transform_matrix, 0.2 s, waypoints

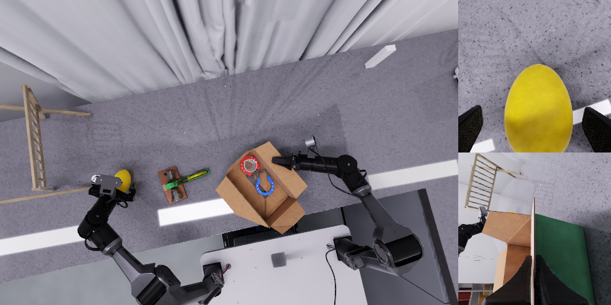R 430 -39 115, 29 92 -26, 20 -33 -92, 3. L 459 557 46, 47 5 -88, -39 -89 -25, 97. Camera 430 129 867, 8 -1 -100, -20 -98 0
right matrix: 0.935 0.199 0.294 0.430 -0.219 -0.328 0.919 -0.039 0.279 -0.923 -0.263 0.115; gripper: 0.003
left matrix: 0.792 -0.390 0.470 0.459 -0.463 -0.885 0.045 0.557 0.399 -0.253 -0.881 0.046; gripper: 0.097

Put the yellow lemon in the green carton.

right matrix: 0.950 0.184 0.251 0.423 -0.189 -0.299 0.935 -0.035 0.247 -0.936 -0.249 0.108; gripper: 0.000
left matrix: 0.788 -0.400 0.467 0.464 -0.470 -0.882 0.039 0.554 0.396 -0.250 -0.883 0.035; gripper: 0.098
